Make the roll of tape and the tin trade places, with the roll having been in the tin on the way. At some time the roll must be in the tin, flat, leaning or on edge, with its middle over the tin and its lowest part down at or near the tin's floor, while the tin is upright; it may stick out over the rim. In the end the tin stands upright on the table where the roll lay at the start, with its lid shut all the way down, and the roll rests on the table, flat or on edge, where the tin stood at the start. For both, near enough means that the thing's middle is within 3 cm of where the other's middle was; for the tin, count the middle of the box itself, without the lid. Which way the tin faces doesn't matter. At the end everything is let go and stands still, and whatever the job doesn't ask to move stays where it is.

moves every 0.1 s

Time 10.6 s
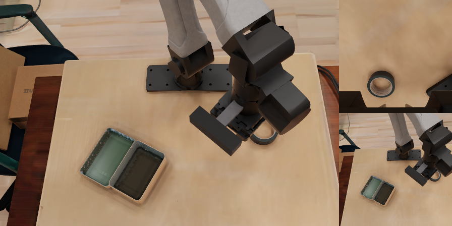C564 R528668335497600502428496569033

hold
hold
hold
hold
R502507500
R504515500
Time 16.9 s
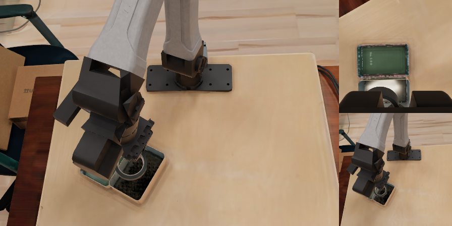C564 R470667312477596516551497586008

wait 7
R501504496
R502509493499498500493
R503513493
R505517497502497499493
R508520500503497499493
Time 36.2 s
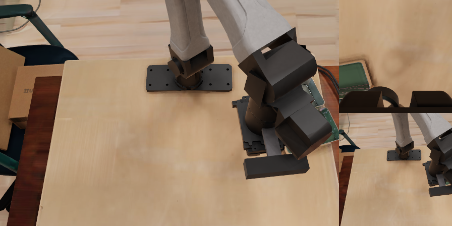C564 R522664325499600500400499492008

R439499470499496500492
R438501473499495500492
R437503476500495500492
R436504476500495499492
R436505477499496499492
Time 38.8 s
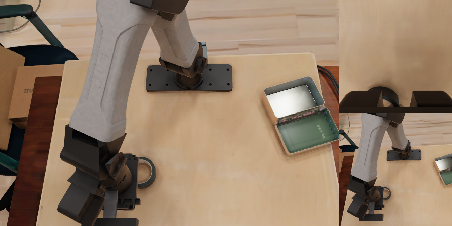C564 R462683308500600500400500501008

hold
R500500500500501500524
R500500500500501500524
R500500500500500500521
hold
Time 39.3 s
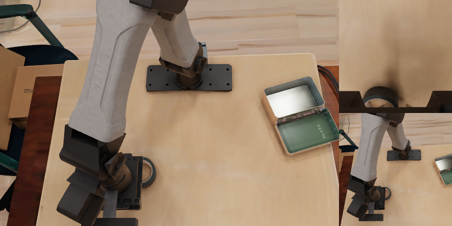C564 R462683308500600500400500501033

hold
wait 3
R498492497
R497485494
R496474492
R495465488
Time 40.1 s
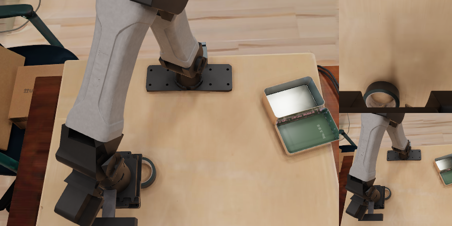C564 R462680309502600504400502501032

R510458493499498502500
R524453500500497503500
R544457503500495504500
R555463502499496505500
R561472504500497505500
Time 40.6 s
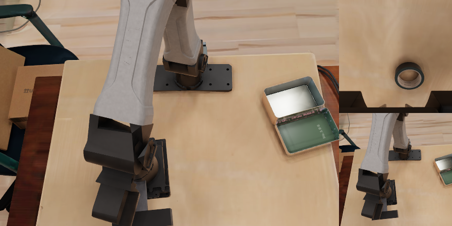C564 R477667312502599512400503491032

R563479509502499504500
R564486512503500504500
R566491514503501504500
R567495515504501503500
R568499516505502502500
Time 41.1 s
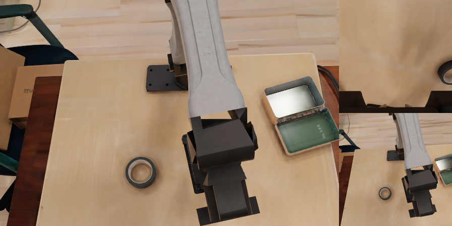C564 R504665317495598519402499480032

R568504516506502502500
R570506514507502501500
R566504510505503501500
R561503508504503500500
R550501507503504499500
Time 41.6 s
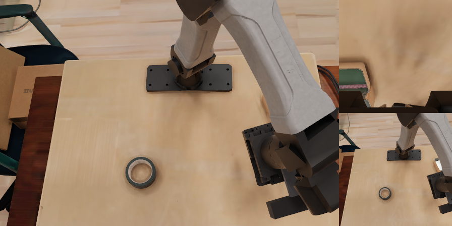C564 R528670322490595529404498474032

R543500506503503499500
R536499504502503499500
R532499503502502499500
R523497502
R515495501
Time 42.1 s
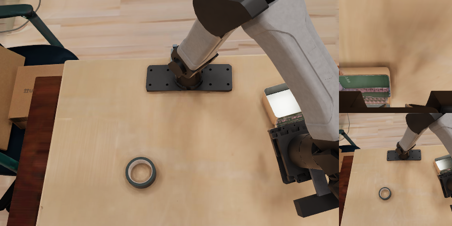C564 R539672324489594533403498474032

R510494500
R509493499
R508493499
R508494498
R507496499
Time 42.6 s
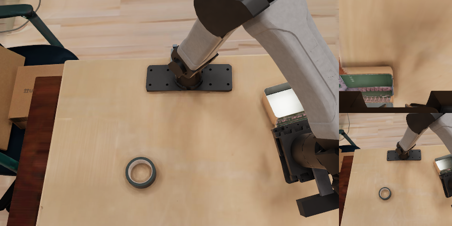C564 R540671324491594532403499475032

R504497500
R502498500
hold
hold
hold
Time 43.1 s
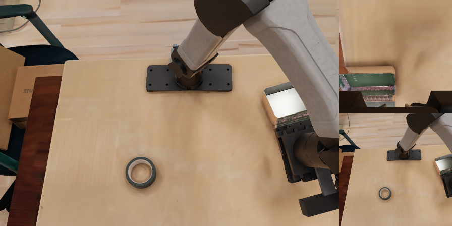C564 R541670324491594532403499476032

hold
R500509502507499502500
R500517503513498504500
R500524502516498504500
R499523501516498503500
R500518499513498501500
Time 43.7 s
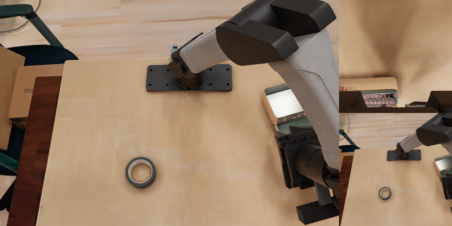C564 R542678326484586548403496474032

R499515498510499500500
R498509497506499498500
R497504498504499498500
R498500497
R498500497
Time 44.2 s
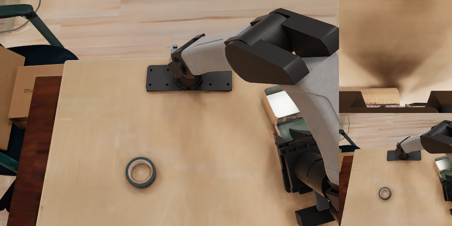C564 R542680325483583554404498474032

R497501498
R496502498
R497501499
R498501500
hold
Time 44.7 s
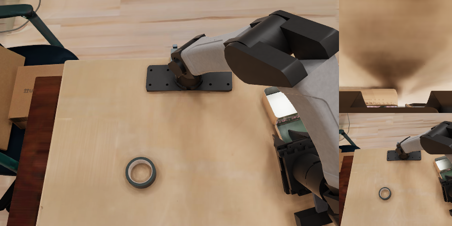C564 R542681325484582554404499473032

hold
R499501501500500500468
R499500501500500500468
R499500501500500500484
hold
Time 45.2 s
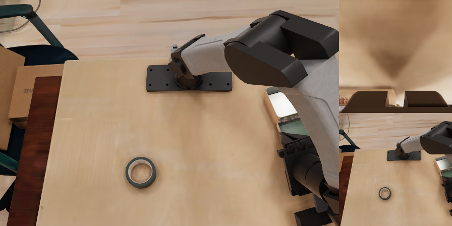C564 R542680325484582555404500473001

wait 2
R499496500498500500500
R499491500496500500500
R499489500491500498500
R499488499487501497500
R501485497480500495500
R501482497475501494500
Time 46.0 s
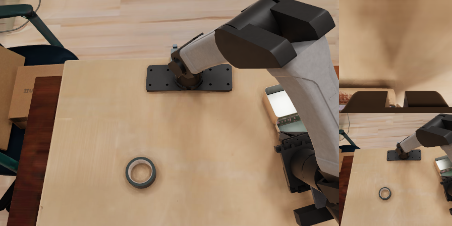C564 R541679325489589545404501473001

R501482498472501494500
R500483500470501494500
R499485501469502494500
R498486502468503494500
R497486502467503494500
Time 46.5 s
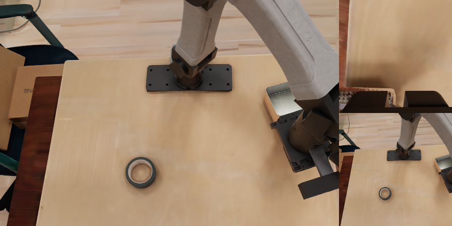C564 R541675325500600506404502472001

R497486501466504494500
R496488502466504493500
R495489501465505492500
R494491501464506492500
R494491500464506492500
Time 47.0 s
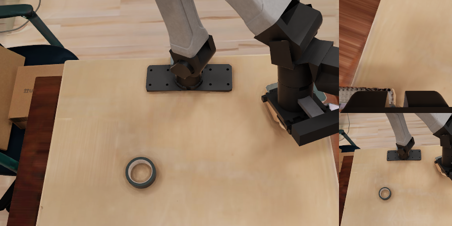C564 R541673329514592462405501468001

R494492500464507491500
R493492498464508490500
R492492497464509490500
R491492496464509489500
R491493496466509489500
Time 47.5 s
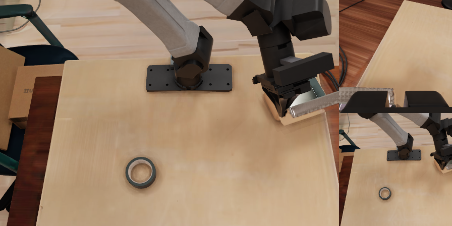C564 R541672332524564427405499468001

R490494497467508489500
R491495496469508489500
R491495496470507489500
R492495496472506489500
R492495497474505489500
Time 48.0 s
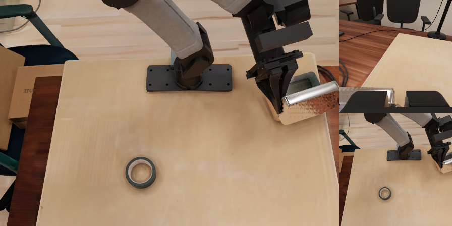C564 R540672333525529408404494472002

R494496497483503490499
R503494499492502486498
R506494501499501487498
R505495501499500492500
R505495502499499494500
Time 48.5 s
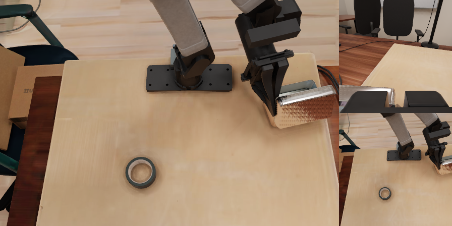C564 R538672332524518405403497475001

R504496502499499496500
R504496501499499497500
R504496501499499497500
R502496500
R502497500
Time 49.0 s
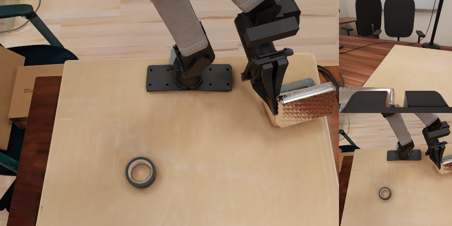C564 R539671332525517405403499474001

R501498500
hold
hold
hold
hold
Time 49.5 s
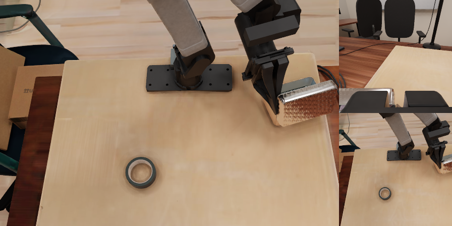C564 R539671332526516405403500474001

hold
hold
R499501500500500501540
R499501500500500501540
R500501500500500500533
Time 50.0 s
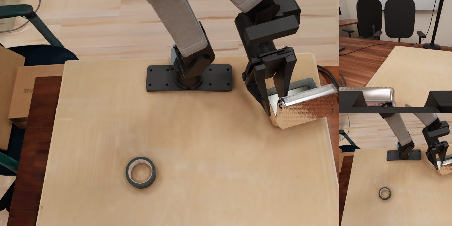C564 R539670332526516405403500474037

R499501500501501501512
hold
hold
R501502501
R501502501
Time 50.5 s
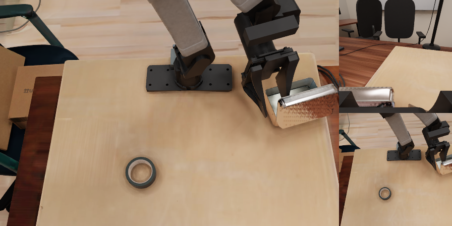C564 R538671332525516405403499474043

R502501501
R502498506502500499500
R501496512503500500500
R504495519506500496500
R508495522511501490500
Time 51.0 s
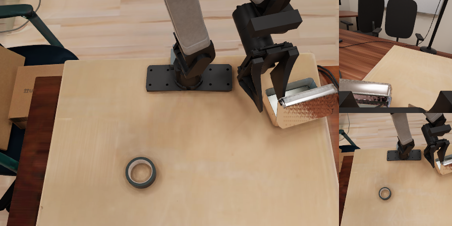C564 R536669335525518405405489472043

R509498516511502488500
R506501509508502491500
R503500505505501494500
R503499504503501496500
R503498503502500497500
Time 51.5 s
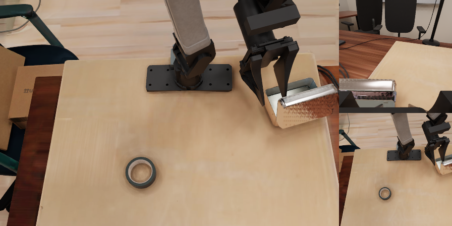C564 R538669338525523406404498474043

R503498502501500497500
R502498502
R502499501
hold
hold
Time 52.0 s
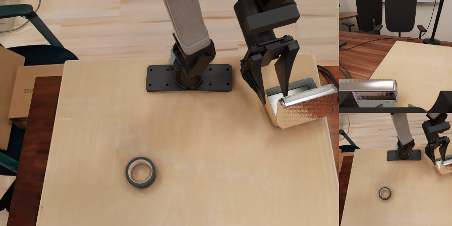C564 R538669338526523406404500474043

hold
R500496506503497501500
R499493511505494502500
R499487514509493504500
R497484514511493508500
R499475513515492512500
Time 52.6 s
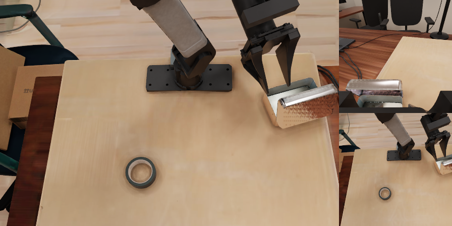C564 R540663343533533412406508468043

R500470511517491515500
R505473498516492517500
R509482487514494520500
R512496476511495522500
R514505472511495522500
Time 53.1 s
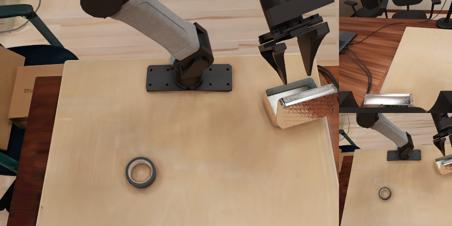C564 R546651339530554421405512472043

R516514472511495520500
R518519474512496518500
R514529490513497514500
R511537503514499511500
R503533522513499508500
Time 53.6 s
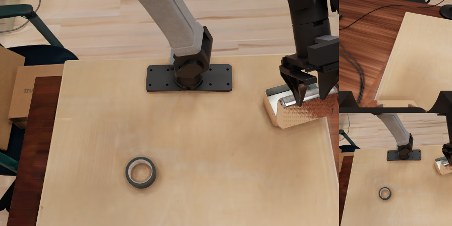C564 R552659332519569430403500474043

R498525533512500505500
R494520535511501503500
R496520532510502502500
R495522525509503502500
R494524522508503503500
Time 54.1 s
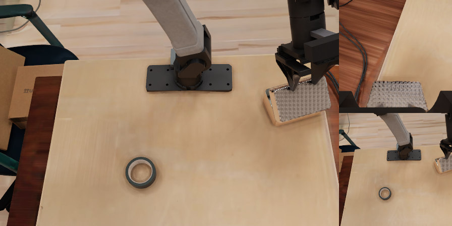C564 R552664344518578440404502473043

R492521513506503504500
R489519507504502506500
R488516502502501506500
R488515501501501506500
R488515500500501507500
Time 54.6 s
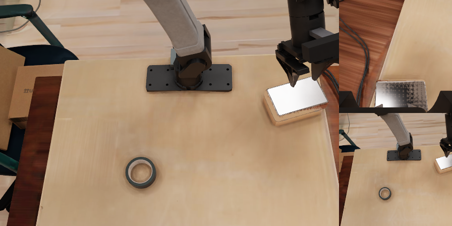C564 R552665347518580443403504474043

R489514500500501506500
R491511500500500505500
R495506500500500503500
R498503500
R499502500
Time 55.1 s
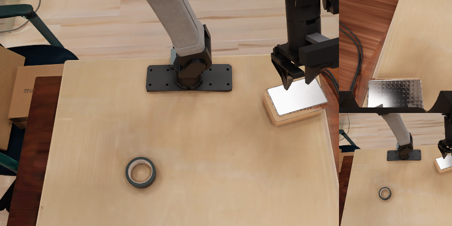C564 R550668347514581443403499475043

hold
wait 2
R498490505502500501500
R497480509504500501500
R502466514506500499500
R513454517507500494500
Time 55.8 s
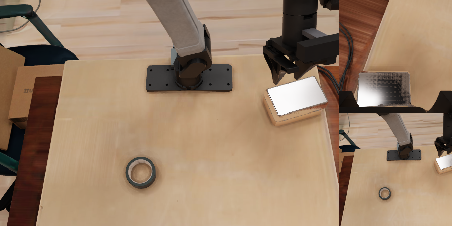C564 R544664349506584446404490474043

R514453517507500493500
R512457517507501493500
R510462515507501493500
R510465514507501494500
R510475510505501494500
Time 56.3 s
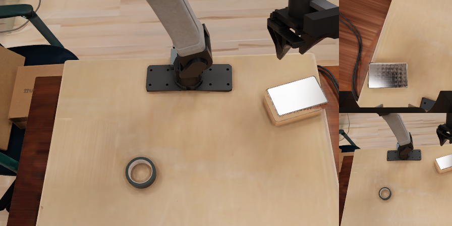C564 R545651355507588452404493474043

R510484507503501494500
R509491504502500495500
R508491502501500496500
R508491501501500496500
R508491501501500496500
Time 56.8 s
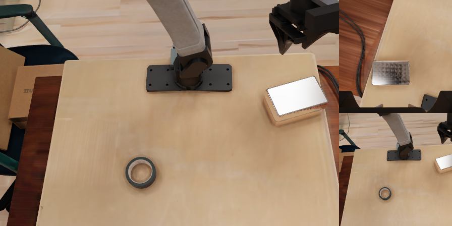C564 R546649356508588454403496474043

R506492501500500496500
R504495500
R502497500
R502498500
R501498500
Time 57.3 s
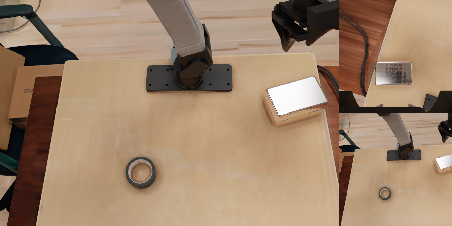C564 R547648356510588454403498474043

hold
hold
hold
hold
hold
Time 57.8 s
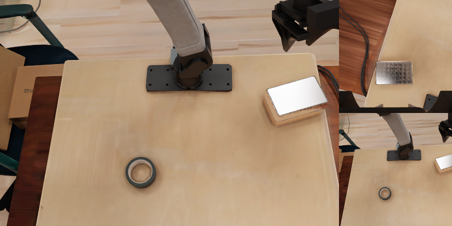C564 R547648356510588454403498474043

hold
hold
hold
hold
hold
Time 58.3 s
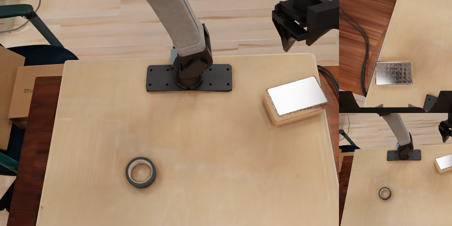C564 R547648356510588454403498474043

done
